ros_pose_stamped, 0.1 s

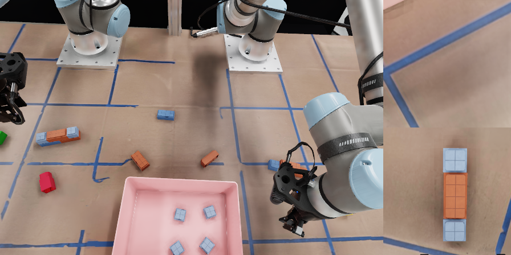R 468 -420 181, 0 0 -100, 97 24 0, 50. L 728 309 124, 0 0 -100, -89 46 0, 50. Camera 812 19 714, -49 6 -87, 2 100 6
right_pose: {position: {x: 0.4677, y: -0.4199, z: 0.1807}, orientation: {x: -0.617, y: -0.787, z: 0.001, w: 0.001}}
right_gripper: {position: 0.0497}
left_pose: {position: {x: 0.7281, y: 0.3090, z: 0.1241}, orientation: {x: -0.522, y: 0.853, z: 0.001, w: 0.002}}
left_gripper: {position: 0.0496}

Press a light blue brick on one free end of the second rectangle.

right_pose: {position: {x: 0.4675, y: -0.4198, z: 0.1806}, orientation: {x: -0.617, y: -0.787, z: 0.001, w: 0.001}}
left_pose: {position: {x: 0.7933, y: 0.2060, z: 0.1481}, orientation: {x: -0.458, y: 0.889, z: 0.000, w: -0.001}}
